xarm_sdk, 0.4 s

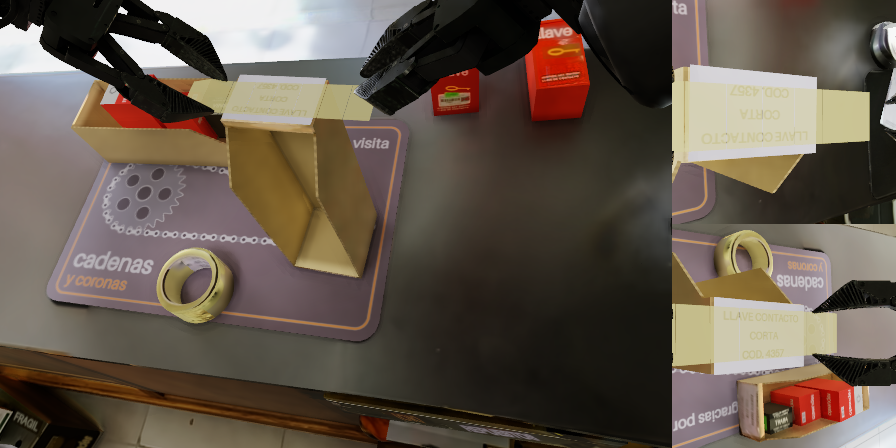R 478 -105 336, 11 75 -65, 99 -15 0, 21. L 502 75 308, -9 -64 -76, -99 13 0, 41. Camera 151 -203 696, 43 27 -86, 12 -96 -24
right.set_servo_cartesian([478.4, -104.7, 336.4, 179.8, -49.6, 81.7])
right.set_gripper_position(188)
left.set_servo_cartesian([502.3, 74.9, 308.2, 179.8, -40.1, -97.6])
left.set_gripper_position(371)

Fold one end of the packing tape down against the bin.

right.set_servo_cartesian([478.0, -95.4, 315.0, 179.7, -49.7, 81.9])
right.set_gripper_position(179)
left.set_servo_cartesian([502.5, 76.2, 306.9, 179.9, -40.0, -97.6])
left.set_gripper_position(329)
